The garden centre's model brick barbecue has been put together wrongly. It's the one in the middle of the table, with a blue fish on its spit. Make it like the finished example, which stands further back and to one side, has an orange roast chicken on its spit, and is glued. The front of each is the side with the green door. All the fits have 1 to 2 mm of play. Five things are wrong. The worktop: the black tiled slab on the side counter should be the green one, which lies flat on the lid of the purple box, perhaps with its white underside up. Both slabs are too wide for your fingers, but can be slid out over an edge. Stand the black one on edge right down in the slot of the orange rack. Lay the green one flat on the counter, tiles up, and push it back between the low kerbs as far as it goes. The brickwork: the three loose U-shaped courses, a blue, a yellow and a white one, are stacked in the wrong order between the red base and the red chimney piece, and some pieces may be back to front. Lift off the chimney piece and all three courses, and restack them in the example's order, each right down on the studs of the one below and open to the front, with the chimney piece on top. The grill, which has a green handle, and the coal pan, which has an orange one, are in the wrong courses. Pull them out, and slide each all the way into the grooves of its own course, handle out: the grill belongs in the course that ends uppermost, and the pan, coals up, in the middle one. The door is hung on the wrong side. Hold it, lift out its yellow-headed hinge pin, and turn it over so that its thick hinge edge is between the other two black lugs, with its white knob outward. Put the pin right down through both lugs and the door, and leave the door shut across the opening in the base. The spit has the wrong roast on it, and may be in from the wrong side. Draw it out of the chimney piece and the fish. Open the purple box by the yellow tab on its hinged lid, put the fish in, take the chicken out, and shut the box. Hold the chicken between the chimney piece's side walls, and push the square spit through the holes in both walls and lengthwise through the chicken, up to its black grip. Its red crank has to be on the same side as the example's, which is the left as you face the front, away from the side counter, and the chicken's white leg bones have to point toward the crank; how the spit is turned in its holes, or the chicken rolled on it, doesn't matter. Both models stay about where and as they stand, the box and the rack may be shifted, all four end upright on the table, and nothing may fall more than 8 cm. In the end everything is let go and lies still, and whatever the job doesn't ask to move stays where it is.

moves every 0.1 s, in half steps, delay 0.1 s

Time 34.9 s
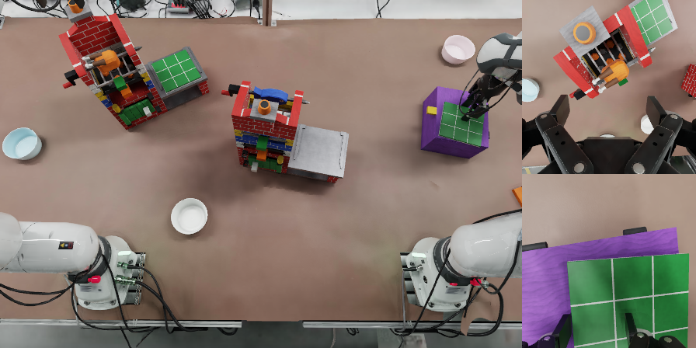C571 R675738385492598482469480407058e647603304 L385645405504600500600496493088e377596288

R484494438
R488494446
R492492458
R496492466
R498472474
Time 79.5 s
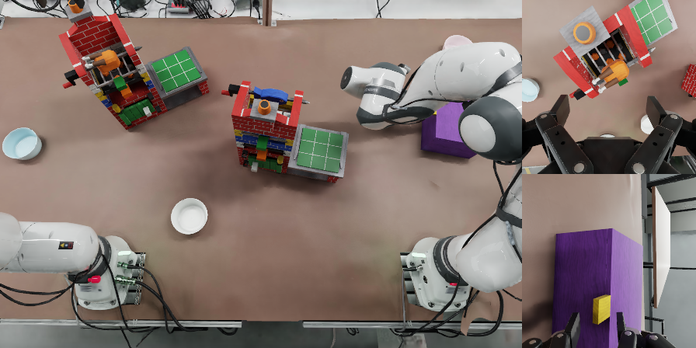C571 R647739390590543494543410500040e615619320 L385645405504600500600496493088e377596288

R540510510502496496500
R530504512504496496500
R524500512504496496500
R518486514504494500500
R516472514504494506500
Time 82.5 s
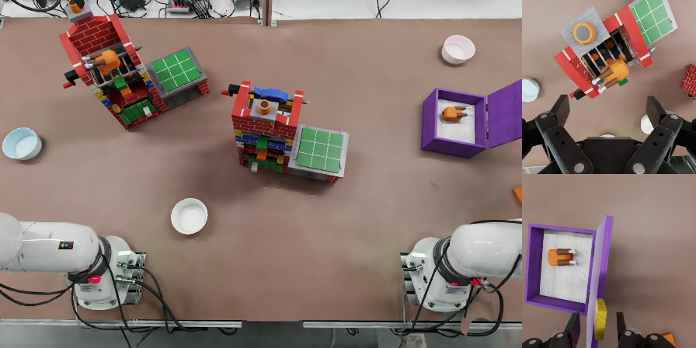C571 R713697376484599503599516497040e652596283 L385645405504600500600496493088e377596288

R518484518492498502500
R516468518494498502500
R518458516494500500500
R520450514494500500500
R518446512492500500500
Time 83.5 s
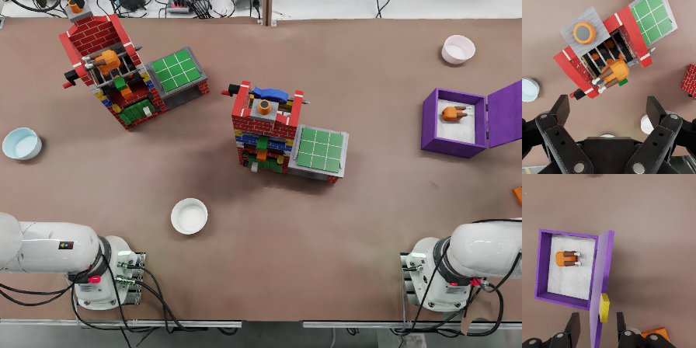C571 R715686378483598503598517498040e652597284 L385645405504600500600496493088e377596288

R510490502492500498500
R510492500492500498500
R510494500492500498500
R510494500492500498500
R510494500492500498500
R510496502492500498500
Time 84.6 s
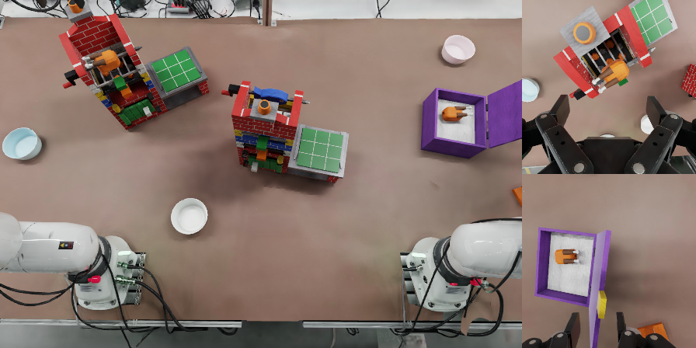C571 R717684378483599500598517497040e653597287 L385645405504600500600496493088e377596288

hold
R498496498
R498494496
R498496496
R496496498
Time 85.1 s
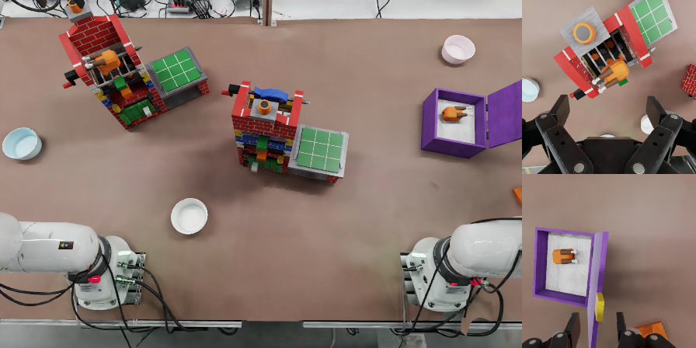C571 R717685378483599499599516496040e653598288 L385645405504600500600496493088e377596288

R494498498
R494498498
R494498498
R494498498
R470492498502492504512 L516506496502508496466
R446488500502486506512 L530512492504516492466
R400478503504476510512 L560522484508532486467
R364474503506466514500 L584532475512544480483
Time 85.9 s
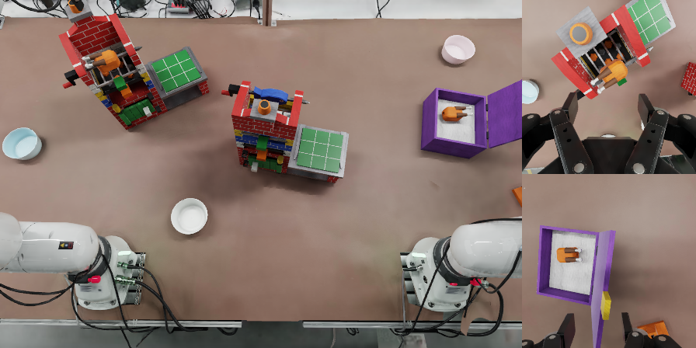C571 R714683378482598498598518498052e652597287 L386645405506600500599494489063e377596287

R334470501508458518500 L608542461514556476500
R318470497510454522500 L622546449518564472500
R312472495512452522500 L628550443520568470500
R310474495514452524500 L628550439522570468500
R308478495516452524500 L626552439522570468500
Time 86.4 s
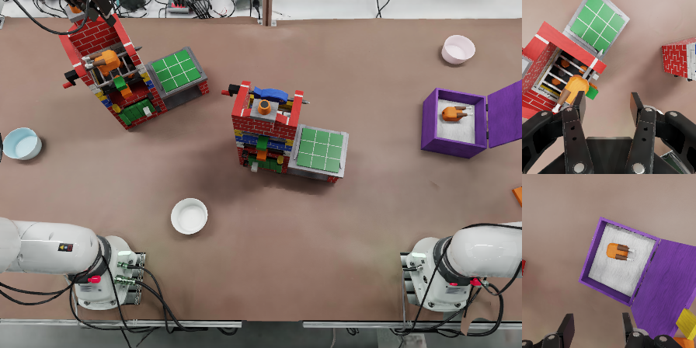C571 R684677380474596494593527523052e649595279 L407652401523597502586481452054e378595281

R306482495516452524500 L626552441524568468500
R306488491518452522500 L626552445526566468500
R306494489520452520500 L628550447528566466500
R308500487524454518500 L626548447528564466500
R310506489528458514500 L624548447530564464500
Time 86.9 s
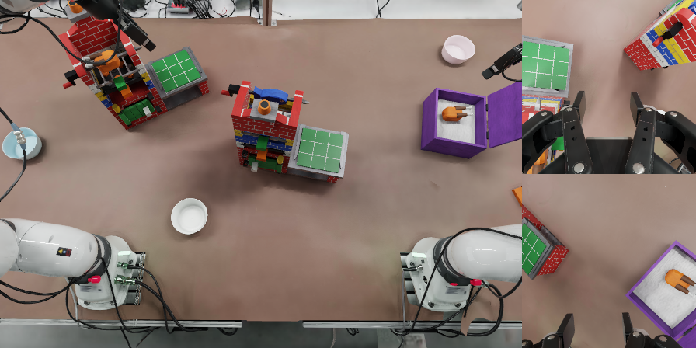C571 R649673379467594490578533552052e646594271 L432662393543590500551475418054e378595276

R312506491528462512500 L624546449530562464500
R312504491526464512500 L624546451532560464500
R312498493524466510500 L616544455530556466500
R314494499522468510500 L612544463530552468500
R316490503518470508500 L598542473526544472500
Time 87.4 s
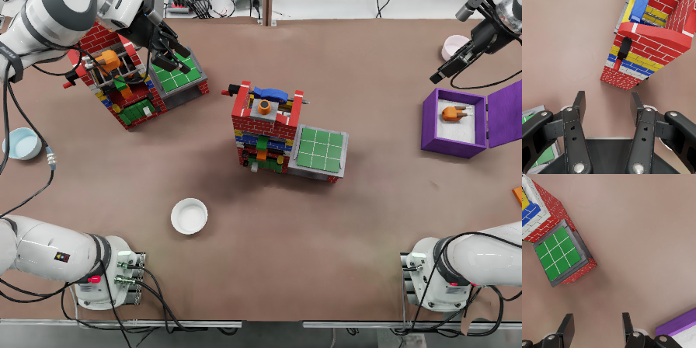C571 R613673378466594493561528574052e644594264 L456670384561579493508485402054e379595276

R316488507516474508500 L588540479522538474500
R316484511512476506500 L574536485518532478500
R314482519510478506500 L566532490516526482500
R310482527508478506500 L558534494512516486500
R306486533506478506500 L554534496508510490500
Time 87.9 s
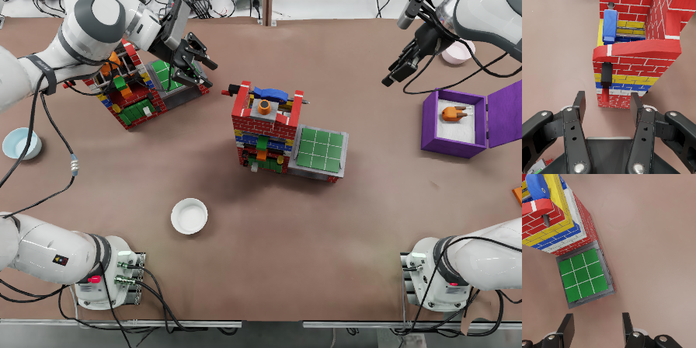C571 R576668374467594495544520588052e640594267 L471677379570570485481497402054e382595281

R304492535502480504500 L548534498506504494500
R300496533502480504500 L544534498504502496500
R300504531500480502500 L536530500
R300510527500480500500 L532526500
R316518523500482498500 L528524500
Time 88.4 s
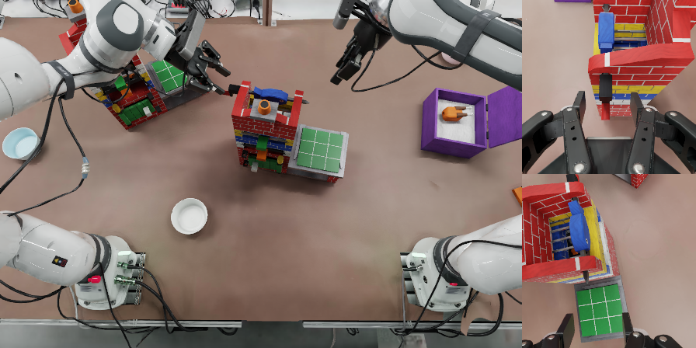C571 R545666374468595493531517593052e631595278 L478682377570570484479499402054e384596285

R334524519500482496500 L526524500
R364528515500486494500 L526524500
R388530513498490494500 L526524500
R414530511498492494500 L524522500
R432528508496494496500 L522522500
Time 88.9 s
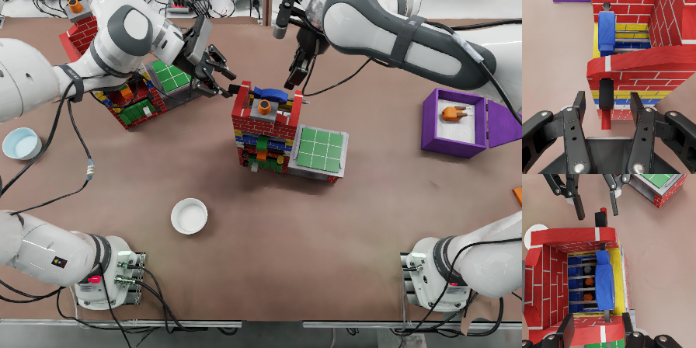C571 R518669372472596491522515596052e619600290 L481685377570569484478499402054e385597286

R450526508 L518518500
R460524508496498496500 L516516502
R470538510 L512512502
R474554510 L510510502
R478564512 L510508502
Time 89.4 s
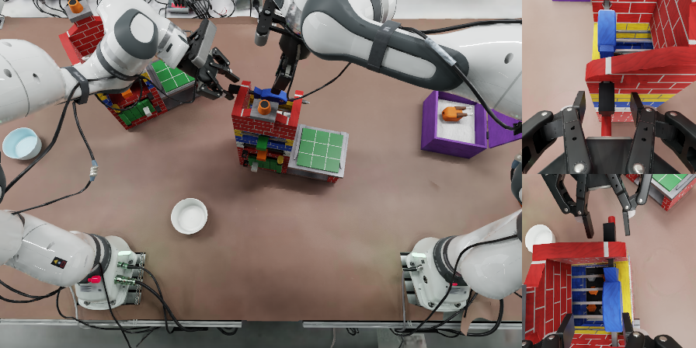C571 R512672370475596489520516597052e615603294 L483687377570569484478499402054e386597288

R482568514 L508506502
R484566516 L506508500
R488562514 L504506498
R490558512
R490554510
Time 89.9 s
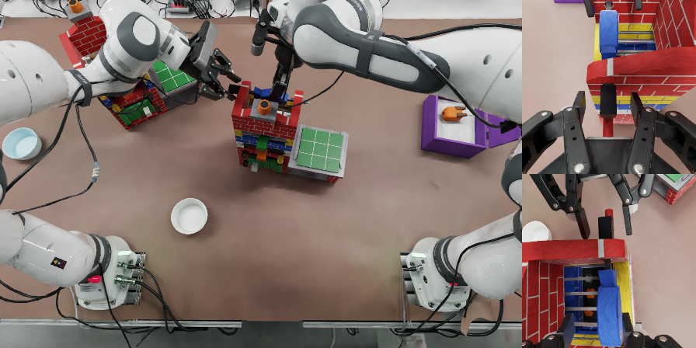C571 R510680370476596488520517596052e613604297 L484688377571569485479500402054e387597288

R490552510
R490550510
R490546512
R490542512
R490534512
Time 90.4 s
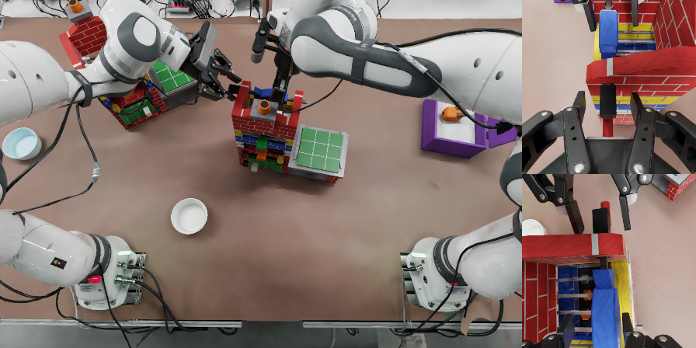C571 R510686370476596488521517596052e612605297 L484688377571569485479500402054e387597288

R490528512
R490524512
R490522512
R494520510
R496514508
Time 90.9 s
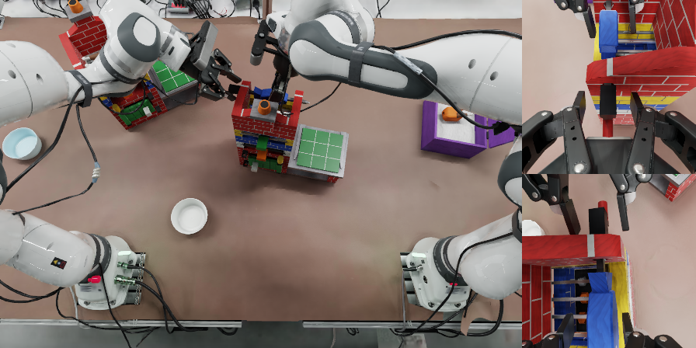C571 R509688371476596489521517596052e612605297 L484688377571569485479500402054e387597288

R500506506
hold
R502494500
R500494500
R500494498
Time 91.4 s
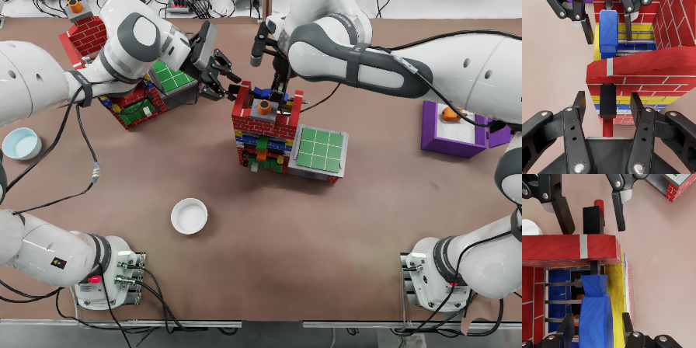C571 R509690372475596488520517597052e612606299 L484688377571569485479500402054e387597288

R500494498
R500494498
R500494498
R500494498
R502496500
R502496498
R502496498
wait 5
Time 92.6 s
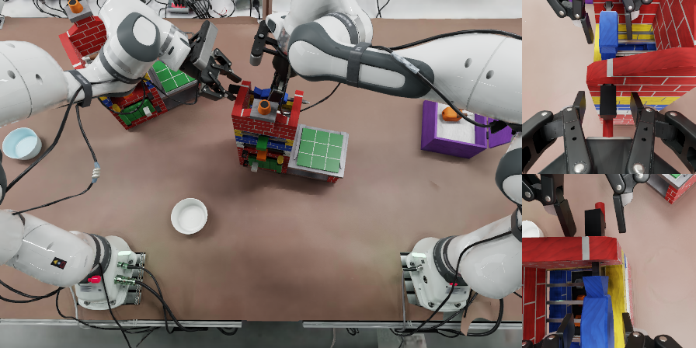C571 R509689372475596489520516597052e612606298 L484688377571569485479500402054e387597288

hold
R502502498500500500460 L498500500500500500460
R502502498500500500460 L498500500500500500460
R502502498500500500460 L498500500500500500460
R502502498500500500464 L498500500500500500463
R502502498500500500474 L498500500500500500479
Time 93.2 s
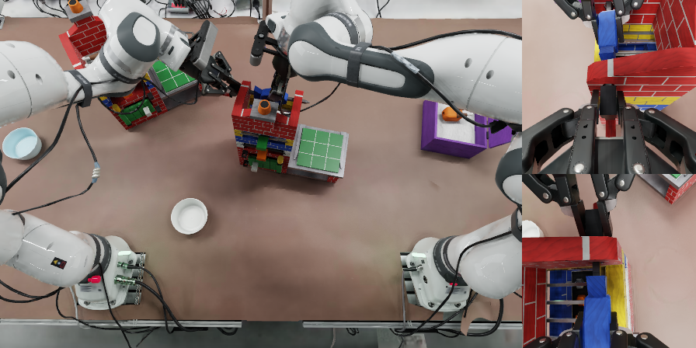C571 R509689372475596489520516597027e612606298 L484688377571569485479501402020e387597288

R502502498500500500474 L498500498500500500480
R502502498500500500474 L498500498500500500480
L498500498500500500480
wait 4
L492500500
L486500502
L482502502
L476502504
L468502506
L462502508
L454502508
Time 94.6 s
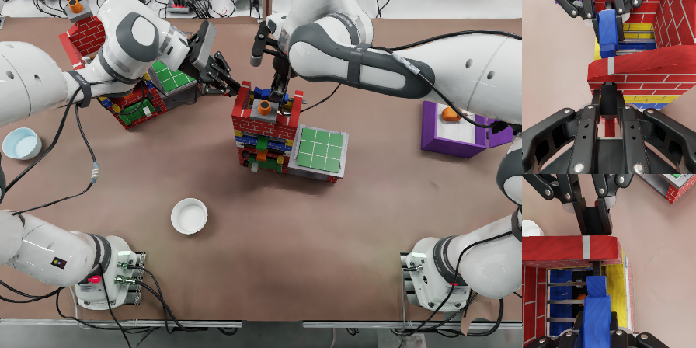C571 R509689372475596489519516597027e612605298 L484688377571569486479501402019e386597287

L448500510
L446500510
L444500510
L440500512
L436500512
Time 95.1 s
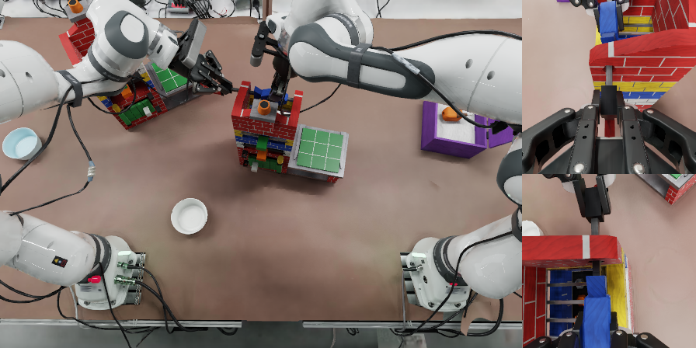C571 R509689372474596489519516597027e612605298 L477688378572568486480501402019e385597286

L430500514
L426502515
L422504515
L420506515
L420506515500502506490
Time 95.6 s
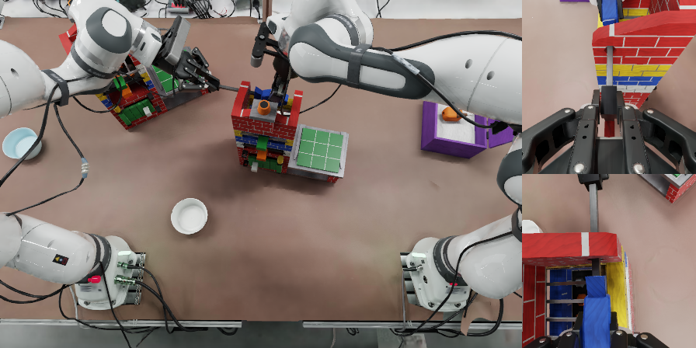C571 R509690372475596489520516597027e612605298 L468687380573566486480501402019e382596285

L420508515500502506490
L420508515500504506490
L420508515500504508490
L420508515502504508490
L420508515502504508490
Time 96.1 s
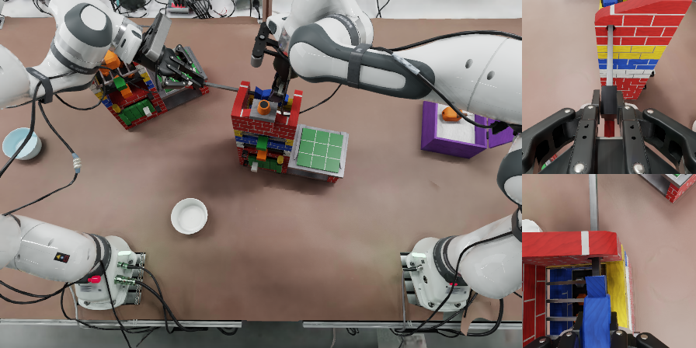C571 R509690371475596489520517597027e612605298 L457687383574566486481500402019e380596285

L420508515502504508490
R498498502 L422508515500502508490
R498498502 L424508515500502508490
R498498502 L428506513500504506490
R498498502 L444504510500504506490
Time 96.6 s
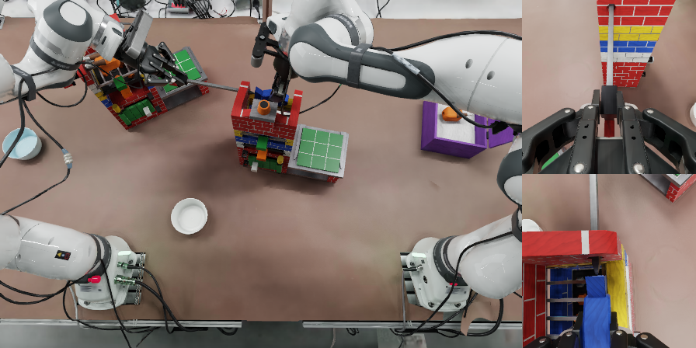C571 R509690371475596488520517597027e612605298 L445687385574566486481501402019e379596285

R498498502 L452504508500504506490
R498498502 L458502508500504506490
R498498502 L460502508500504506490
R498498502 L464502506498504508490
R498498502 L466500506498506506490
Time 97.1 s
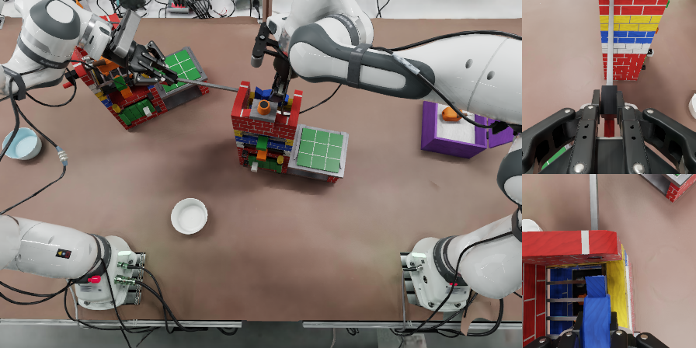C571 R509690371475596488520517597027e612605298 L439688387574566487482501402019e377596285

R498498502 L468500506498506506490
L468498508500506506490
L468500510500504506490
L470498510500504506490
L476498510498504506490
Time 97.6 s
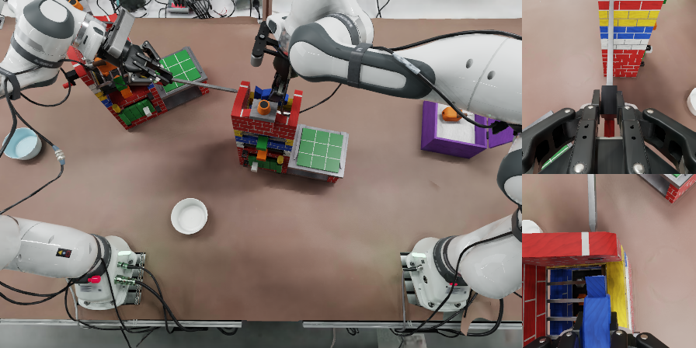C571 R509690372475596489520517597027e612605298 L435688387574566487481501402019e377596285

L480498508498506508490
L484500508498506508490
L486500508498506506490
L486500508498504506490
L486500508498504506490
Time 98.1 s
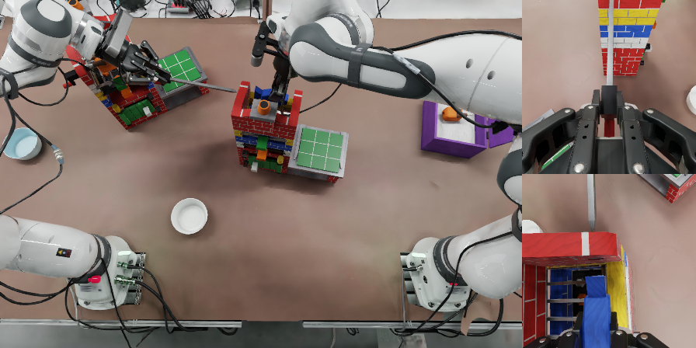C571 R509690372475596489520517597027e612605298 L434688387573567487481501402019e377596285

L488500510498504506490
L492502508
L496506508
L500508506
L502508506
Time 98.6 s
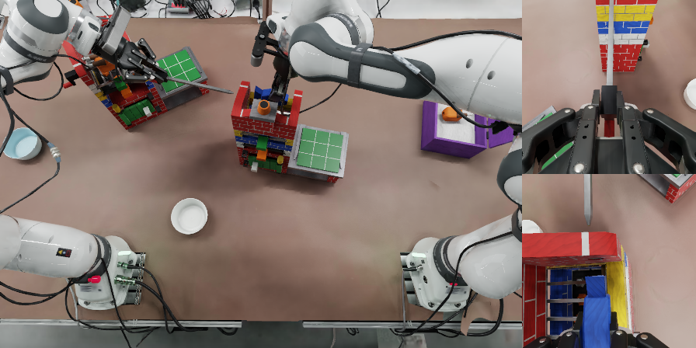C571 R509690372475596489520517597027e612605298 L432687387571568485479501402019e377596286

L502506504
hold
hold
L502496498
L502496496
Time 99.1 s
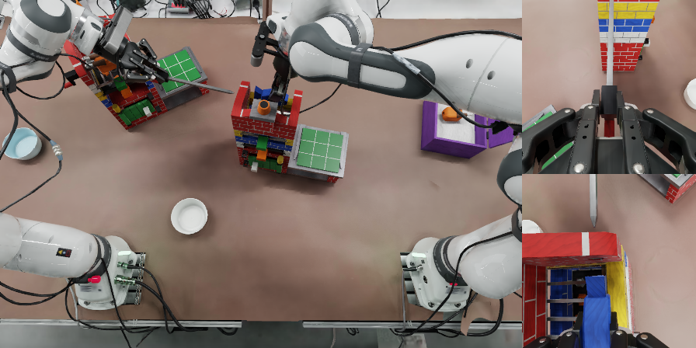C571 R509690372475596489520517597027e612605298 L432688388571568484479500402019e377596287

L502496496
L502498496
L502498496
L500498496
L502498496
L500498496
R500474502 L502506478494498508490
R500450502 L502514458488498516490
R500424502 L505530422478496530490
R502408502 L509542394472496542490
R506414500 L513554366466496550490
R512424500500506496490 L515562350464494556490
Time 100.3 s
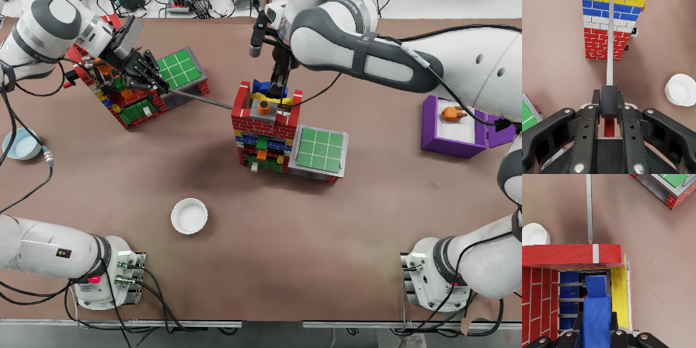C571 R508679372474596488518517597027e612605298 L433694376556578474482480404019e378596284

R518444498500508494490 L517568344466494556490
R524456498500510492490 L517572342470494556490
R550454500500514486490 L519576346476496554490
R574446501500518482490 L521578348480498554490
R618442501504522478490 L527580354486500550490
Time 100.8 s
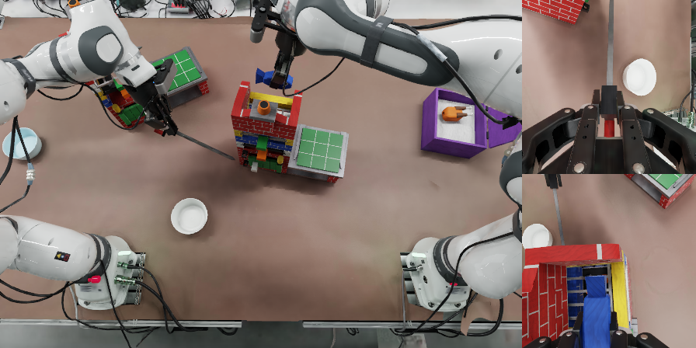C571 R512671373478597489522516596027e613604297 L437706351529586458496457410019e380595278

R650440499506524476490 L533580360492500548490
R680464495510520480490 L547576368504498542490
R696490487512514486490 L559572374512498538490
R704530477514506492490 L575562379520494530490
R706556471516498498490 L585552383528494526490
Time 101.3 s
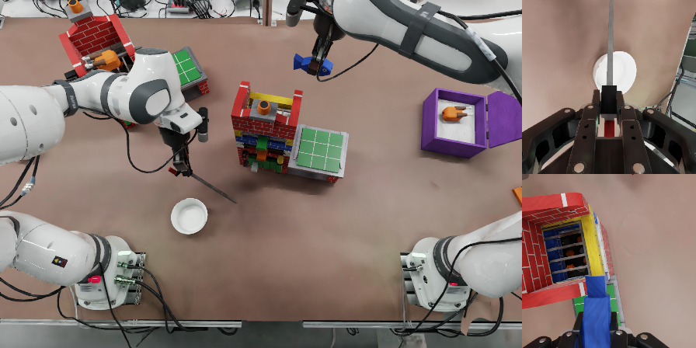C571 R538662376490599495533508594027e622599289 L447719325502589454511454412019e384595274

R698580469518490506490 L595540393534490518490
R694592467520486510490 L603530399540490514490
R688598467518486512490 L609520409546488510490
R682598465518486512490 L613514415548486506490
R678594469514488512490 L617512415550486500490
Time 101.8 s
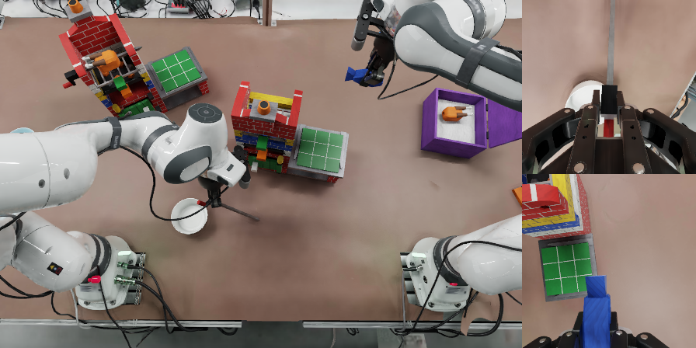C571 R573676376489599503527500596027e637594270 L468726304493596474523476406019e388595269

R672590471512490512490 L621512413550484496490
R670586479508494508490 L615516401548484488490
R666584485504496506490 L613522385544482482490
R666582491500502502490 L595530365536482472490
R666580499496504496490 L575536359530482468490
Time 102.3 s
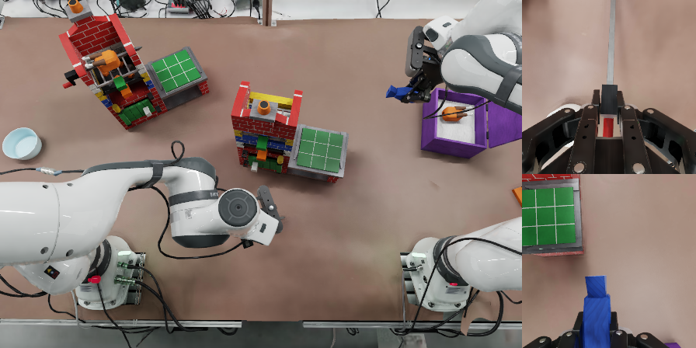C571 R607693375486599505522498598027e646594260 L488728286497599510535511407019e391596264

R614554499498504496490 L551532390516488472490
R612558503498502498490 L527534392514490472490
R568544506 L513528424506494478490
R596560509 L507532412508492476490
R572550507 L505528418506496478490
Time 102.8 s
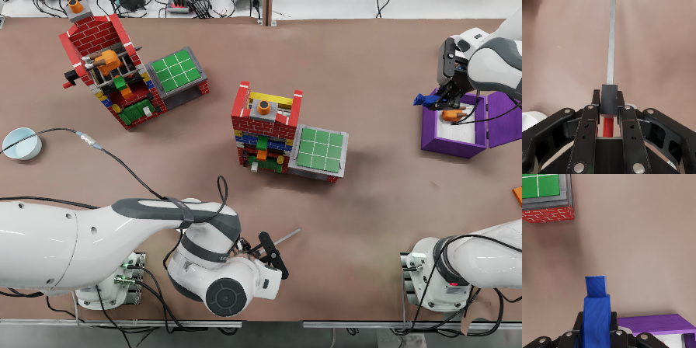C571 R630702375486599502523501597027e647594262 L495732267513595528546519413019e395596265

R602564507502500500490 L499532398508494474490
R576550503 L497530406504496478490
R602564503502500502490 L487536392506494474490
R572550501 L487530412504496480490
R590560503504498504490 L481534398506494476490
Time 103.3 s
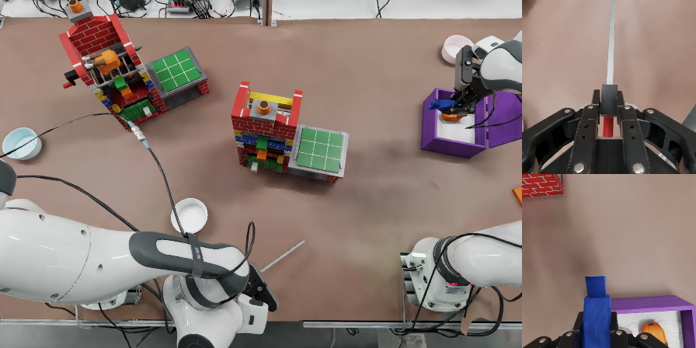C571 R646711376486599501523502597027e648594267 L495735253528589537554517418019e399598267

R604570503506498508490 L477536384508494470490
R606572505508498510490 L477536380510494468490
R606570503506498510490 L475538378508496470490
R584564505506500508490 L479536396504496478490
R564556510506500508490 L483536416502496484490
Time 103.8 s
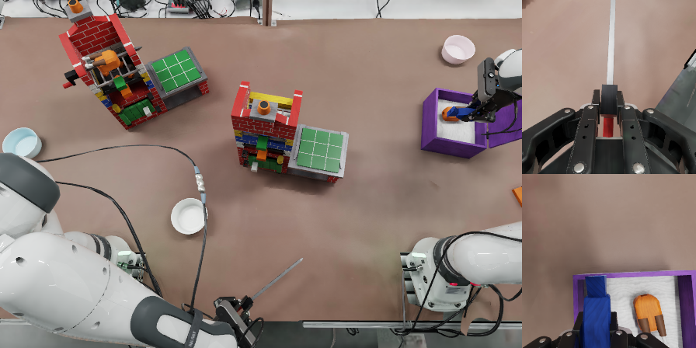C571 R666721375483598503520500598027e648595275 L490739235545577546562511422019e408601266

R538556514504502506490 L490536438502498490490
R524558514 L492534452502498492490
R514554512 L492530460500500494490
R508548510 L490528466500500496490
R506538510 L492522472
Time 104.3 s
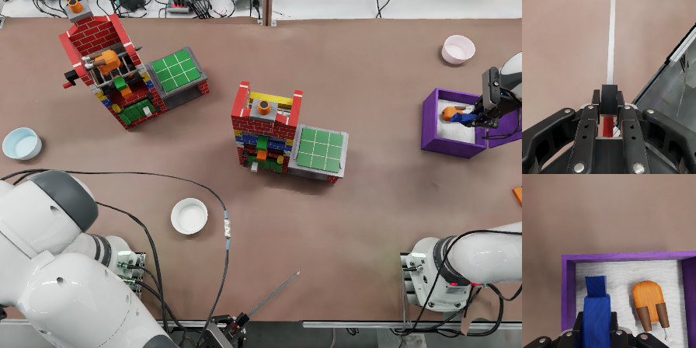C571 R673730375480598503519500598027e647596284 L488742225551571548565505424019e418605264

R502528510 L492520476502502500490
R500518510 L494518480
R498512510506502502490 L494516484
R498508510506502502490 L494516486
R496508508506502502490 L494516488
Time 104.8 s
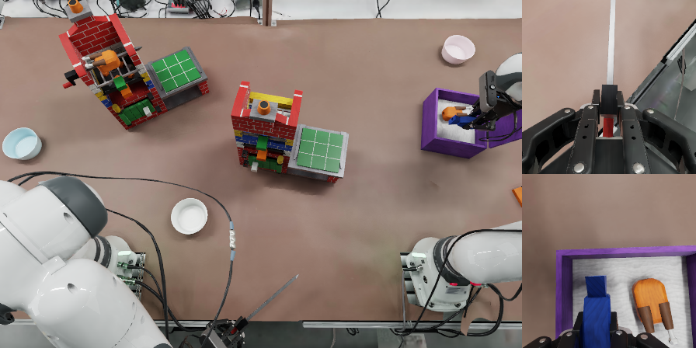C571 R674734376481598503518500598027e646597288 L488743223552570549565505424019e420607263

R496508508504504502490 L494516490
R496508506504504504490 L494516488
R496508504 L494514490
R498508500 L496510492
R500506498 L498506496
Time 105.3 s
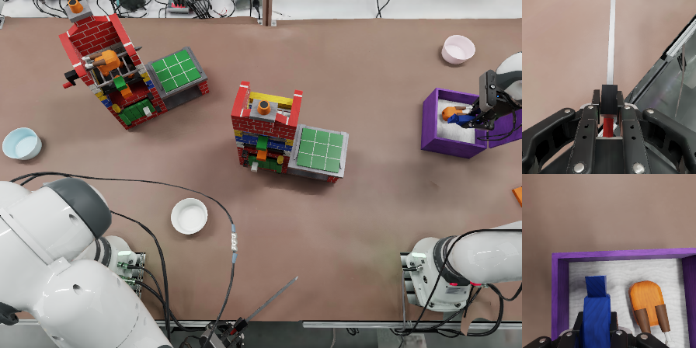C571 R673734377479598505520499598027e646597289 L487744222552570549564505424019e421608263

hold
hold
L502496502
L502496502
hold
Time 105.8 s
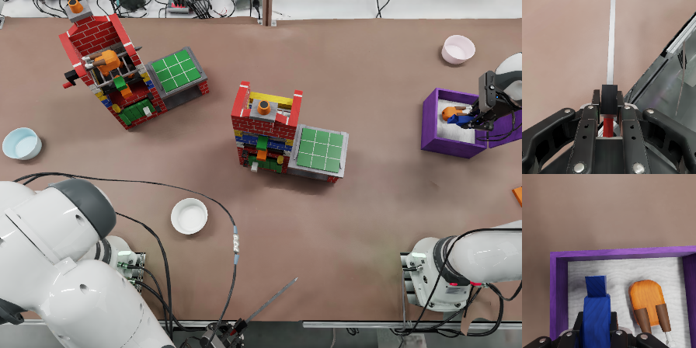C571 R673735377479598505520499598027e646597290 L487745221551571549564506424019e422609263

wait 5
R498516500500500498490
R496534500
R498550500
R502560498
R508558500498500494490
R510552502496500494490
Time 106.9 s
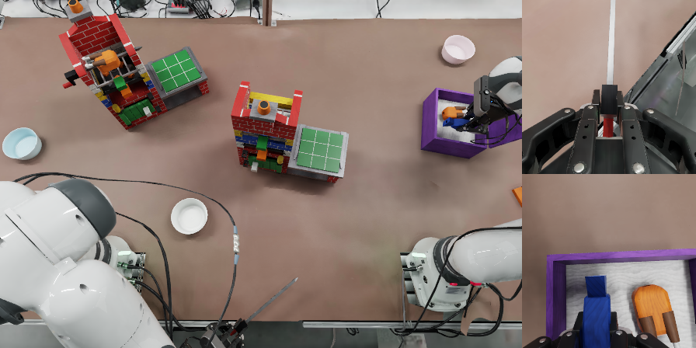C571 R672740376479598507520498598027e645598293 L487745221552571549564506424019e422609263

R508542502
R508534504
R508524506
R508522508
R508520508
